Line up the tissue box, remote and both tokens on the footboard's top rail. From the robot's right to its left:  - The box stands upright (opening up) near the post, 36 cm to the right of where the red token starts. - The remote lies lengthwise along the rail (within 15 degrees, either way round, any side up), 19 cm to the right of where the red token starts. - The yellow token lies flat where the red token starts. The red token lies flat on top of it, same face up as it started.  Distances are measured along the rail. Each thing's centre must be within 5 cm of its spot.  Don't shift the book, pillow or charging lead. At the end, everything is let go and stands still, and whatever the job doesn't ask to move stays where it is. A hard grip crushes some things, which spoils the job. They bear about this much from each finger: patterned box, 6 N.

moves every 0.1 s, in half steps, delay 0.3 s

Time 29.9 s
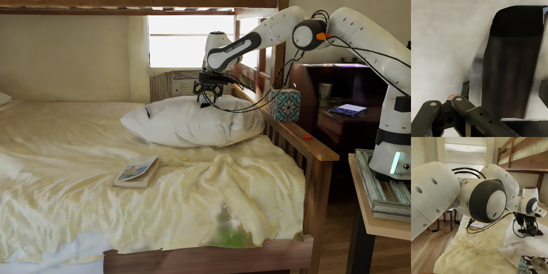C518 R500592660486595527401488492078e599508566

R501504497
R501504497
hold
hold
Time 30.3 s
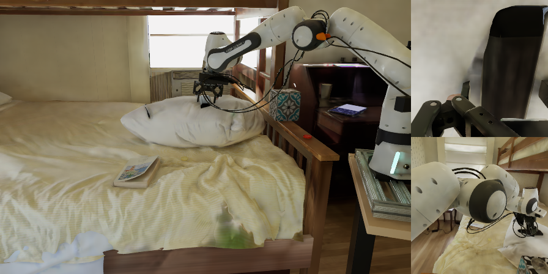C518 R500592660486595527401488492078e599508566

hold
hold
hold
hold
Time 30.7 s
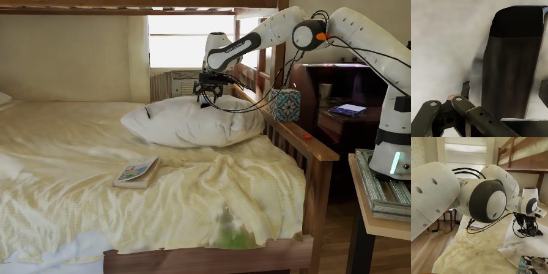C518 R500593660486595527401488492078e599508566

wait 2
R501500497500502500460
R501500497500502500460
R501500497500502500460
R502506496499502498460
